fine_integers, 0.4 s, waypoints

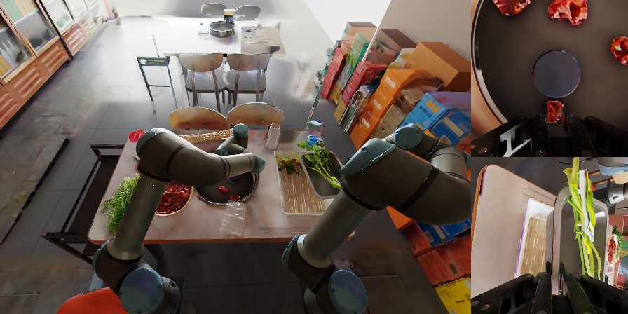R 464 -442 245, -10 67 -74, -11 73 67, 11. L 645 6 18, 1 0 -100, 46 89 0, 24. Camera -119 43 1036, 65 -1 -76, 0 -100 2
46404,-44200,24451,2173,-28675,-11133,1134,64477,592,1840,7367,30481,6,2379

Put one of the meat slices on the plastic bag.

46413,-44198,24464,2166,-28674,-11125,0,61233,1130,8348,7364,30469,4,4
